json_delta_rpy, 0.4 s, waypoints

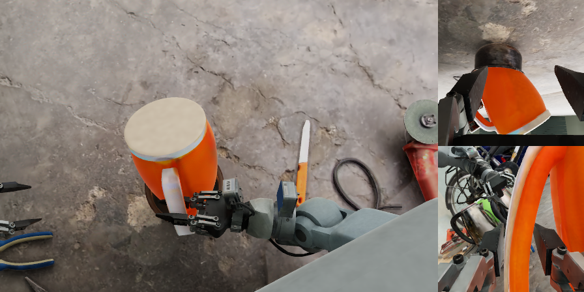R 337 52 184, 51 86 7, 78 -43 -46, 31. L 459 271 174, -5 -71 -71, 100 -6 0, 66. Camera 107 50 1189, 28 -14 -95, -44 -90 0

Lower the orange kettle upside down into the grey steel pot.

{"right": {"position": {"x": -2.8, "y": -2.4, "z": -8.4}, "rotation": {"roll": -0.8, "pitch": 1.2, "yaw": 0.0}, "grip": 0.32}, "left": {"position": {"x": 0.3, "y": 0.1, "z": 0.2}}}
